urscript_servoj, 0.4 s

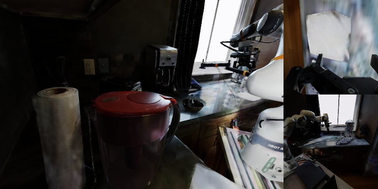R joints -104 35 17 -74 -21 107 45, 723 -68 180, -1 -19 -98, 63 76 -15, 88. Camera -600 336 403, 88 31 -37, 35 -94 4
servoj([-1.8142, 0.6091, 0.2968, -1.2926, -0.3700, 1.8608, 0.7925])
rq_move(0)

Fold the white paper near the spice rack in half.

servoj([-1.8884, 0.9603, 0.3404, -1.0709, -0.2962, 1.9881, 0.6405])
